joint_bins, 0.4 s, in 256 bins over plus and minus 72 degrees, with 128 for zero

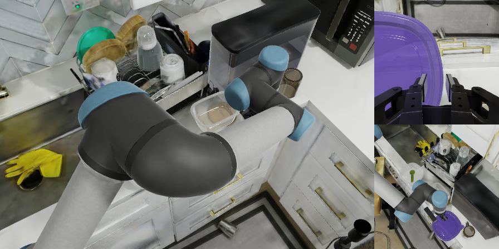R joints -221 -44 72 -118 -90 106, 650 -395 266, 0 0 -100, -54 84 0, 26. Camera 25 -220 1144, 56 5 -83, 8 -100 0

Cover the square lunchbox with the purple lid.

128 128 128 128 128 128 78
